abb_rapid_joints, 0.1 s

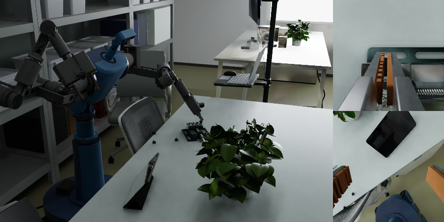R joints 111 8 -116 -64 -124 -100, 237 -487 381, 57 -1 -82, -51 -79 -34, 68. L joints -33 104 -51 -57 92 -95, 527 147 79, 46 27 -85, 51 -86 0, 3. Camera 988 -1676 805, -32 88 -34, 94 34 0
T_ROB_R: MoveAbsJ [111.2,8.0,-116.0,-63.6,-124.4,-99.7], vmax, fine, tool0;
T_ROB_R: g_MoveTo 68.0;
T_ROB_L: MoveAbsJ [-33.1,103.9,-50.7,-56.8,92.0,-94.7], vmax, fine, tool0;
T_ROB_L: g_MoveTo 2.7;

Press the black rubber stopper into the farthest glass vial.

T_ROB_L: MoveAbsJ [-32.6,103.6,-50.9,-56.5,91.8,-95.0], vmax, fine, tool0;
T_ROB_L: g_MoveTo 2.2;
